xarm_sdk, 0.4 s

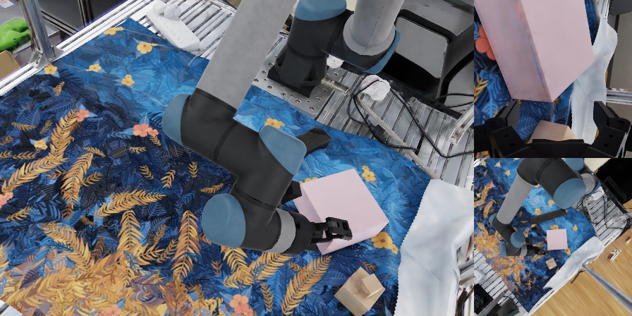R 483 279 88, -58 58 -58, -27 53 80, 76. Camera 913 215 776, -57 -22 -79, -51 85 13
arm.set_servo_cartesian([483.4, 279.0, 88.1, 125.6, -8.6, -141.0])
arm.set_gripper_position(761)

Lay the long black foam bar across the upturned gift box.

arm.set_servo_cartesian([483.1, 278.1, 113.5, 139.9, -12.6, -157.7])
arm.set_gripper_position(763)
